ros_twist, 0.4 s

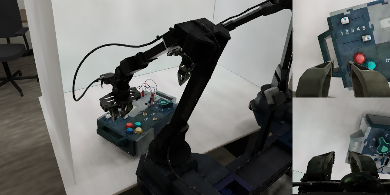R 320 -58 167, 29 8 -95, -38 93 -3, 27. L 264 313 157, 25 4 -97, 4 -100 -3, 27. Camera -363 627 672, 69 -49 -53, -58 -82 0

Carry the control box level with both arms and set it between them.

right_twist: {linear: {x: 0.028, y: 0.043, z: -0.020}, angular: {x: 0.01, y: 0.09, z: -0.16}}
right_gripper: {position: 0.026}
left_twist: {linear: {x: 0.008, y: 0.039, z: -0.009}, angular: {x: -0.03, y: -0.03, z: 0.26}}
left_gripper: {position: 0.026}
